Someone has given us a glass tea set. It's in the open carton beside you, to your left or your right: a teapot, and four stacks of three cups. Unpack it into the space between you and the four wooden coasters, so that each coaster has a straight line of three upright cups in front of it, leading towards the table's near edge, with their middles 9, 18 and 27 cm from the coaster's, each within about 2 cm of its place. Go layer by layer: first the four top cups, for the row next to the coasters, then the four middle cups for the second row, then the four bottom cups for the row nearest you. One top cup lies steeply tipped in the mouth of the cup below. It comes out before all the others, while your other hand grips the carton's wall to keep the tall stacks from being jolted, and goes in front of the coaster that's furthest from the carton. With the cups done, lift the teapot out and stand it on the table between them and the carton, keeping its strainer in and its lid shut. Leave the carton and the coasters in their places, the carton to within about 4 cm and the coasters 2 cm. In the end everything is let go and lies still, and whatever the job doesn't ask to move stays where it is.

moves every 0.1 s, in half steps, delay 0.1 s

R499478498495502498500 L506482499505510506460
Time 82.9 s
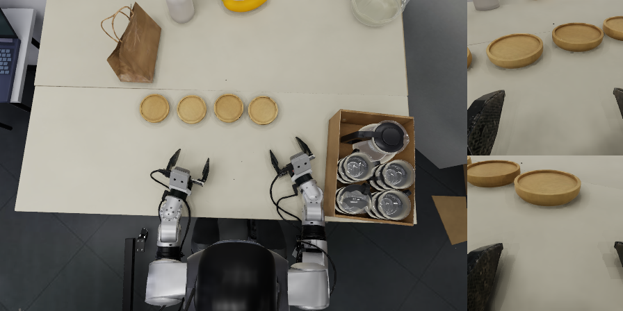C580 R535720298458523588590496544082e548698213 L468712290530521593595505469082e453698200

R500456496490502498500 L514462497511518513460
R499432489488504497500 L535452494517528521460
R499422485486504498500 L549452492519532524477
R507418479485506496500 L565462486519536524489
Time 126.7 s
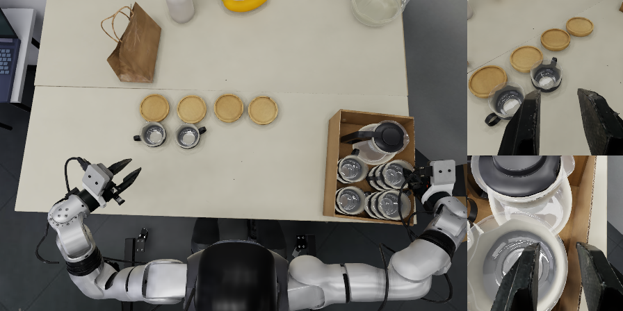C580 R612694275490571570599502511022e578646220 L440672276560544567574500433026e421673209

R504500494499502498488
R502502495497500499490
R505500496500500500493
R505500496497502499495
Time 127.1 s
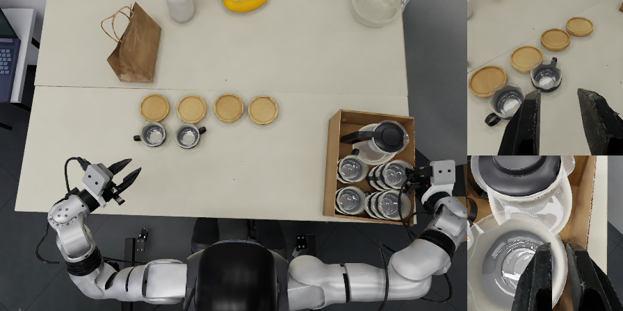C580 R612694275490571570599502511008e578646220 L440672276560544567574500433026e421673209

R505500496499502498495
R505500496497502499495
R503478496499500498504
R502458495
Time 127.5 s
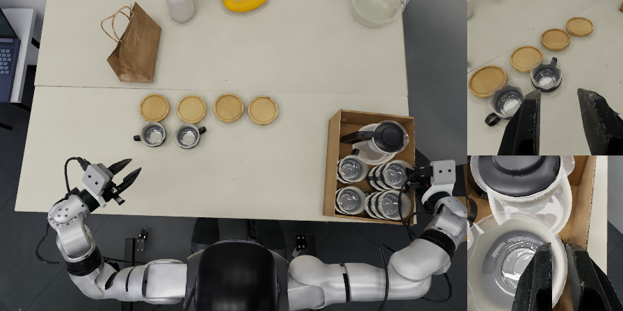C580 R612693275491571570599502511008e578646219 L440672276560544567574500433026e421673209

R481446502498496501500
R460446513498494501500
R439462521498492501500
R431476523498490501500
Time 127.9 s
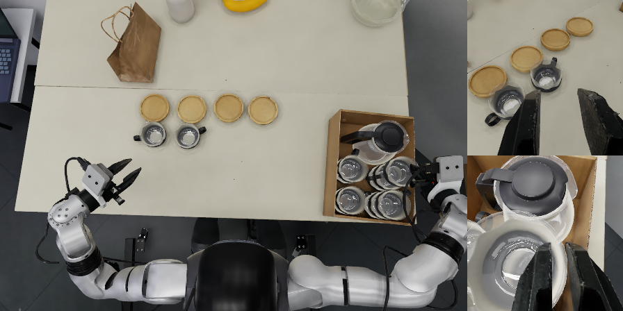C580 R609684276490571570599502513008e577641217 L440672276560544567574500433026e421673209

R420490528499488503500
R417492531499488503500
R416494532501490502500
R416494534502490504500
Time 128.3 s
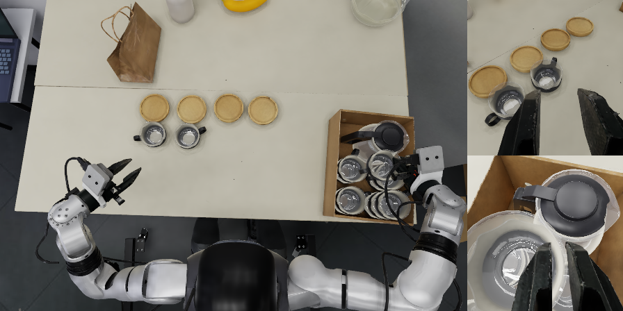C580 R596682281486571568598502518008e576638214 L440672276560544567574500433026e421673209

R416494534504490503500
R415496535504490503500
R413500536501488502500
R413500536501488502500
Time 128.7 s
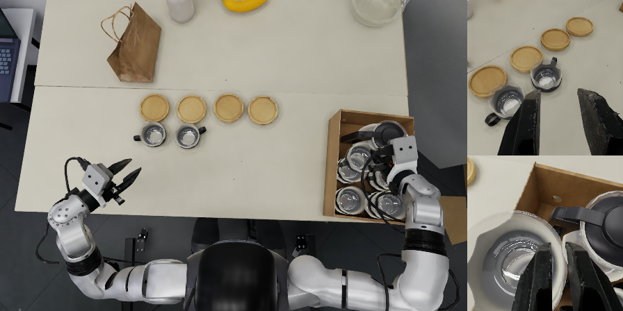C580 R583683286482571568597503523008e576637215 L440672276560544567574500433026e421673209

R415500535503488501500
R416502534503490501500
R416504534503488501500
R418502533504490500500
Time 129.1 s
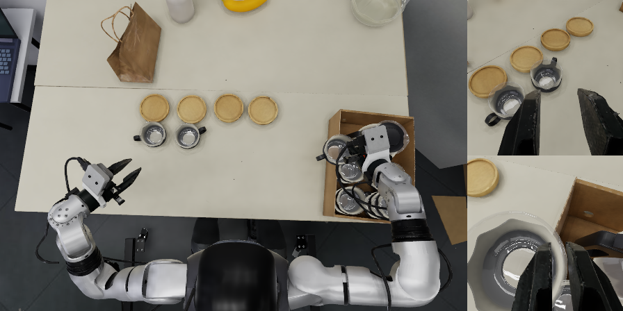C580 R569685292478571566596503529008e577640219 L440672276560544567574500433026e421673209

R420504532504490500500
R417508531504490500500
R419508530504490500500
R418510529504490500500
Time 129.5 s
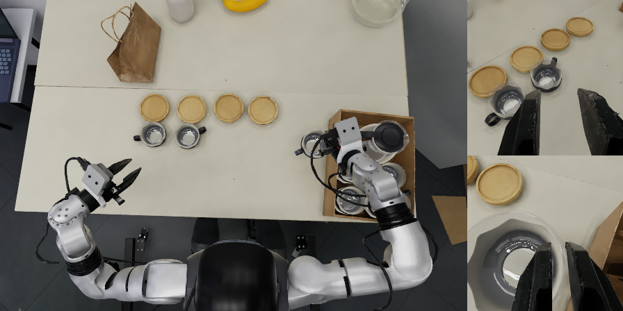C580 R556688297474571565594503534008e576644226 L440672276560544567574500433026e421673209

R420508528504490500500
R422510527504490500500
R422510527504490500500
R421514525504492500500
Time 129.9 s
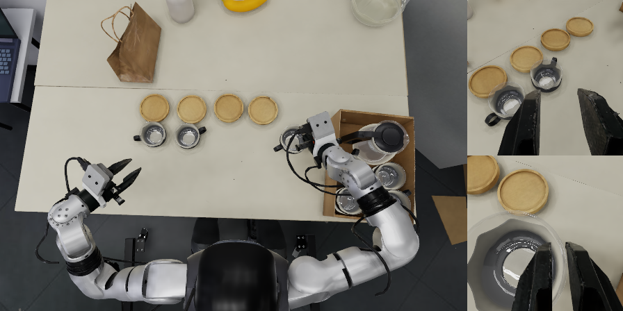C580 R542692301470571563592503539008e574649235 L440672276560544567574500433026e421673209

R422512527506492499500
R424510526506494499500e467540547
R421510525506492499500e462542545
R421506525506492499500
